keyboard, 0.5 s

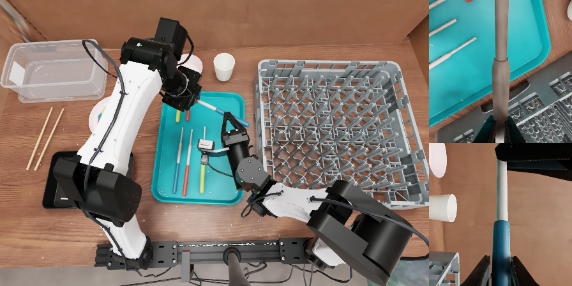R 33 585 281, -23 -4 97, -5 -100 -5, 13. L -57 578 335, 32 93 17, 45 -31 84, 8. Camera 793, 0 94 33, 100 1 0

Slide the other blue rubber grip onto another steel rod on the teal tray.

R> d1 r1 w1 x13 L> w1 x8
